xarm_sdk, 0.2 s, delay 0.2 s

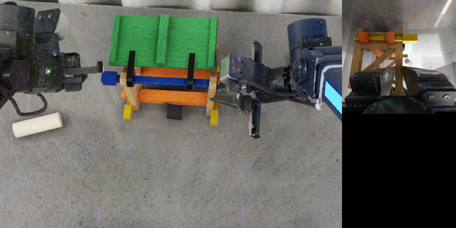R 471 -74 104, 7 82 -57, -100 8 0, 14. L 487 162 147, 40 -37 -84, 9 93 -36, 0. Camera 163 2 834, 35 1 -94, 2 -100 0
right.set_servo_cartesian([471.1, -74.2, 104.0, 179.8, 55.1, -94.8])
right.set_gripper_position(141)
left.set_servo_cartesian([486.8, 162.4, 146.8, -156.8, 23.6, -175.8])
left.set_gripper_position(0)

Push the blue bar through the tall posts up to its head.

right.set_servo_cartesian([470.6, -81.7, 92.6, 179.6, 57.4, -95.6])
right.set_gripper_position(0)
left.set_servo_cartesian([486.7, 162.3, 146.7, -156.7, 23.7, -175.7])
